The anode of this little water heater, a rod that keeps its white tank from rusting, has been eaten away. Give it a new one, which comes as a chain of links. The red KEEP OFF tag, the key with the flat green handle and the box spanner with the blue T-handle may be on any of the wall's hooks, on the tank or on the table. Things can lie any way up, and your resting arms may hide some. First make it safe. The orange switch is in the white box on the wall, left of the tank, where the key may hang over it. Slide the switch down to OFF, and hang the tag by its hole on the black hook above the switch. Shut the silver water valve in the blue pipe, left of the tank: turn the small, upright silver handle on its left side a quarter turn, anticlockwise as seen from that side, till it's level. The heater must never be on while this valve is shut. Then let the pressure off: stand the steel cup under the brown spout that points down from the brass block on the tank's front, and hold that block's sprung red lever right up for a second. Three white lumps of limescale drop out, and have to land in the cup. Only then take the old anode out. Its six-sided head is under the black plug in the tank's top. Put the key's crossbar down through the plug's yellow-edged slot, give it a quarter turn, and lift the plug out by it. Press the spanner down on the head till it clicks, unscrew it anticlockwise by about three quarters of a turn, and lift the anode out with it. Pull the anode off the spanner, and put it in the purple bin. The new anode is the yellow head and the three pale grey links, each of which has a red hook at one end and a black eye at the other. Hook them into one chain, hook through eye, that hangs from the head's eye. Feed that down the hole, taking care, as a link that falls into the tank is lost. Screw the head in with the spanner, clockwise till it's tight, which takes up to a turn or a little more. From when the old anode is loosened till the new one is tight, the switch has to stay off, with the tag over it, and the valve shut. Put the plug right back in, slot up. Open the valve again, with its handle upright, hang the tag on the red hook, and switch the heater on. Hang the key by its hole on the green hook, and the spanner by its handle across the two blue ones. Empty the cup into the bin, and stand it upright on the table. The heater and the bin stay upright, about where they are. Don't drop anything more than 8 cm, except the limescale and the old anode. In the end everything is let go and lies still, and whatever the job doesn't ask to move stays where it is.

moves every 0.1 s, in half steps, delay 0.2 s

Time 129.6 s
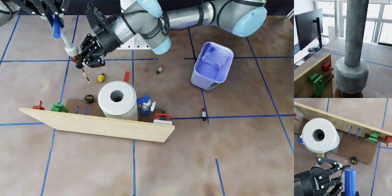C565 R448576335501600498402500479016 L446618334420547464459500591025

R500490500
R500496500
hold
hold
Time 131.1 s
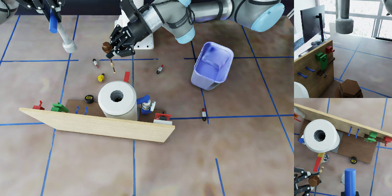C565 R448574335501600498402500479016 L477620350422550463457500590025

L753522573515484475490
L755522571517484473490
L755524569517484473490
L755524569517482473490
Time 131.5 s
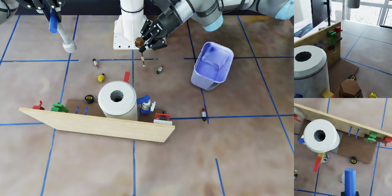C565 R448574335501600498402500479016 L507623360430560462451498587025

L755524569517482473490
L755524569517482473490
L755524569517482473490
L755524569517484473490
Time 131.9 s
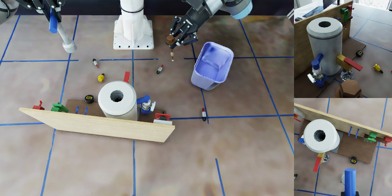C565 R448574335501600498402500479016 L538627368440571462445498583025

L747528569515484473490
L741532567515484475490
L711552561513486479490
L685572554511488483490
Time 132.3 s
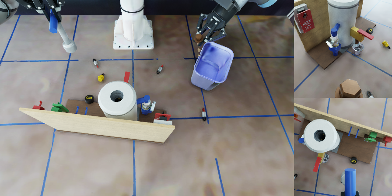C565 R448574335501600498402500479016 L569630376451579464439499579025

L642604544509492486490
L608630534507494490490
L579652526504498494490
L561664521
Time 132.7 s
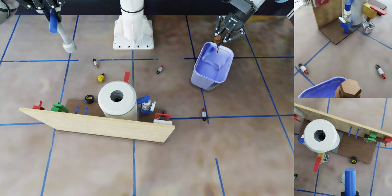C565 R448574335501600498402500479016 L589640382459584465435500576025

L547664516
L535662512
L524636507
L514612505
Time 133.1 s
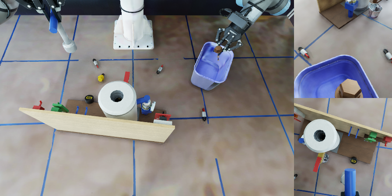C565 R448574335501600498402500479016 L597659385460585466435500576025

L508574502
L502546500
L500524500498500500520
L498512500498500500520
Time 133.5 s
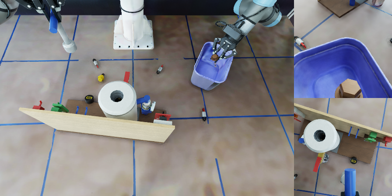C565 R448574335501600498402500479016 L598672385460585466435500576024

L498506498498500500520
L500502498500500500520
L500502498500500500518
hold
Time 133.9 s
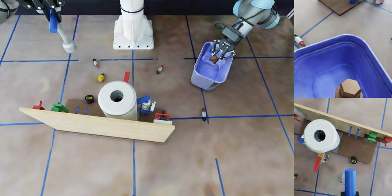C565 R448574335501600498402500479016 L598673385460585466435500576041

hold
hold
hold
hold
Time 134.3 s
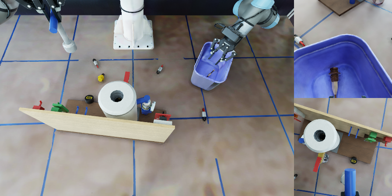C565 R448574335501600498402500479016 L598673385460585466435500576044

L498474500
L496448500
L486402499500498500500
L478366501502496500500
L432374498508488496500
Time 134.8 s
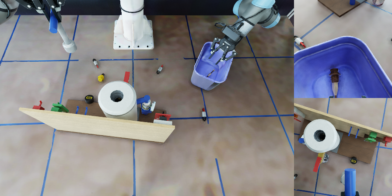C565 R448574335501600498402500479016 L598669385460585466435500576044

L386392496514480493500
L332428493521472489500
L288456491527464485500
L262478492531460484500
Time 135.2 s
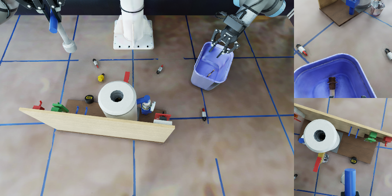C565 R448574335501600498402500479016 L589656384464587467431499572044

L246490491533456484500
L240496492533456482500
L238500492533454482500
L242516490531458484500
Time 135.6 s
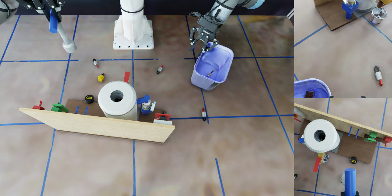C565 R448574335501600498402500479016 L560654382475593473419495559044

L246534489529460483500
L256564485527466487500
L263586482523470489500
L267602482521474489500
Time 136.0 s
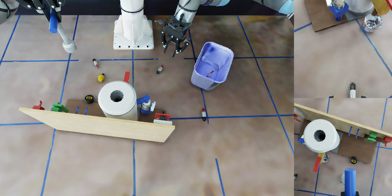C565 R448574335501600498402500479016 L529657380485597482410494543044

L269610482518476491500
L264608490518476491500
L260602495518476491500
L255588505518476491500
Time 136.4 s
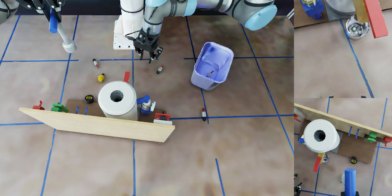C565 R448574335501600498402500479016 L501670377491599489406495532044

L251576513519476489500
L256558523519476489500
L262544530517476489500
L304528530515480491500
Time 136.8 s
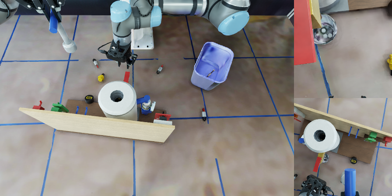C565 R448574335501600498402500479016 L471681378496600496403497522044

L344518526510484493500
L399510519506490494500
L439506513504494498500
L467502510
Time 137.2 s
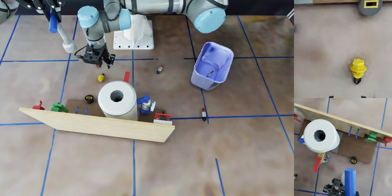C565 R448574335501600498402500479016 L449684380500600502401500514044

L484502507
L490500505
L494500504
L496500504
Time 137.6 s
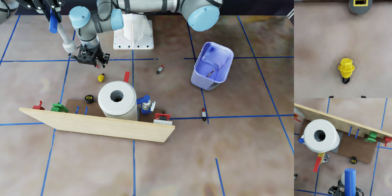C565 R448574335501600498402500479016 L445685381501600502401500513044

L498500504
L498500504
L498500504
L498500504
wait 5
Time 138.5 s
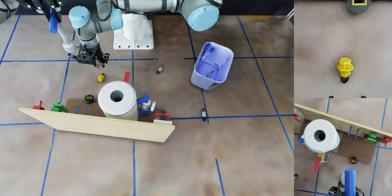C565 R448574335501600498402500479016 L445685381500600503401500513044

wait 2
L500516492
L499532484
L500560470
L502584458498502498500
L502590460
L504590468
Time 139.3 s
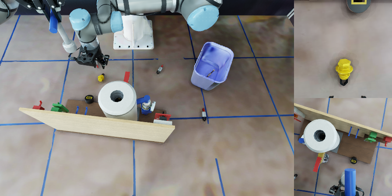C565 R448574335501600498402500479016 L444689380500600503401500513044

L503582478
L503574486
L502554492
L502536496
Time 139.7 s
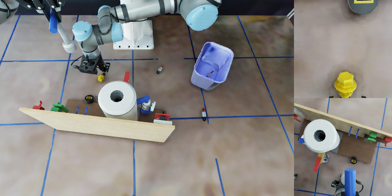C565 R448574335501600498402500479016 L444700376501600502401500514044

L502522498
L502512500
L502506498500500500460
L502502498500500500460
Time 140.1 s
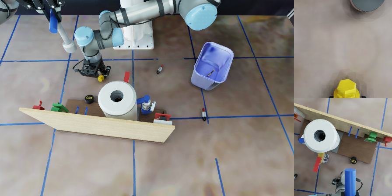C565 R448574335501600498402500479016 L444704376501600502401501514044

L502500498500500500460
hold
L502498500500500500466
L502498500500498500474
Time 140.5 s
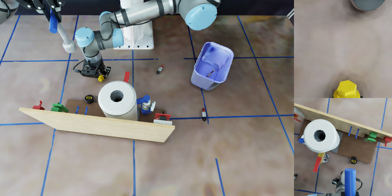C565 R448574335501600498402500479016 L444704376501600502401500514026

L502498500500498500474
R500506506500494500490 L502462498500500500474
R497514512500490500490 L502428498
R495536526500478500490 L494404470489520521490
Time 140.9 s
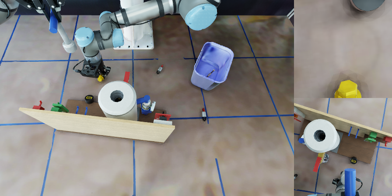C565 R448574335501600498402500479016 L444704376500600502401500513026

R492558538500468500490 L485390439480538541490
R489574550500458500490 L481380409462562566490
R489584556502452500490 L480374387448580583490
R489582556502454500490 L496356388433590589490
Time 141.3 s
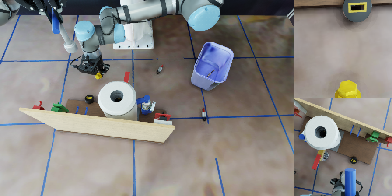C565 R447578338501600498405500470016 L443693372490599498403491523026

R489576552502456500490 L512338394423592592490
R492560542500466500490 L536318416415588586490
R494546532500474500490 L555306435412580581490
R497530520500482500490 L576302458410572573490
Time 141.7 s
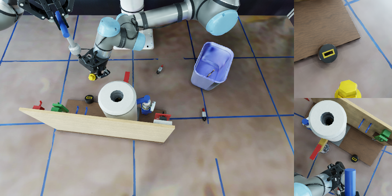C565 R446588345501600499412501453016 L441676358450585483427469562026

R499518512500490500490 L591300477410562567490
R500510508 L593310489415554560490
R500506504 L588318499419546554490
R500502504 L548348497438534541490
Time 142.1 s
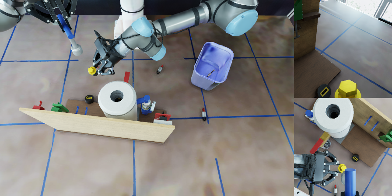C565 R445591347501600499415501447016 L450653353421557476459480589026

R500502502 L509378490454524530490
L481414489471514517490
L465442486483508509490
L469464488492504504490
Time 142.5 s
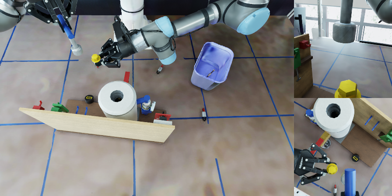C565 R445591347501600499415501447016 L454636352410537476473497596026

L478480491
L488488493
L494494496
L498496496
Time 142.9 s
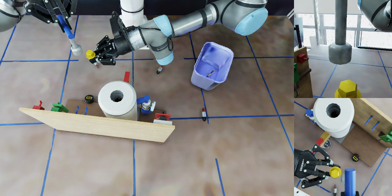C565 R445591347501600499416501447016 L451632351409534477475500597026

hold
hold
hold
hold
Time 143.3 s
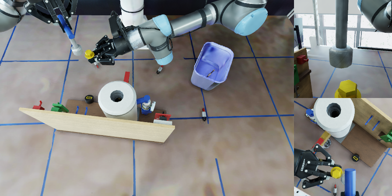C565 R445591347501600499416501446016 L450631351409534477475500597026

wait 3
R510502503502500500490
R518506507504500502490
R533510512506498502490
R545514518508498504490
R545512516508498504490
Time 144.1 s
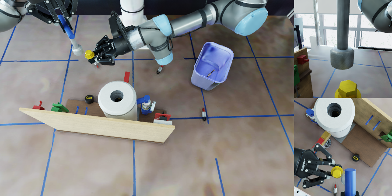C565 R446592348501600500416501446016 L451631351409535477475501597026

R539510516506500504490
R527508511
R518504507
R510502505
